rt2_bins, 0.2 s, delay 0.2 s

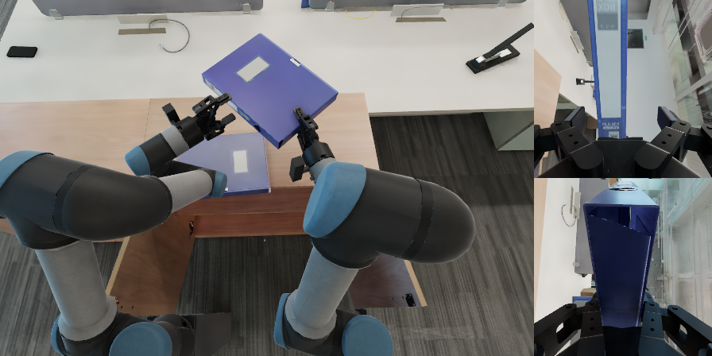R 558 -132 739, 95 32 -1, 1 0 100, 34. L 591 55 752, 57 -82 2, -1 1 100, 85. Camera 76 -34 1442, 40 -1 -92, -3 -100 -1

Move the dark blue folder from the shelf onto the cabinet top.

0 130 122 117 128 128 124 255 128 128 128 128 128 128 0
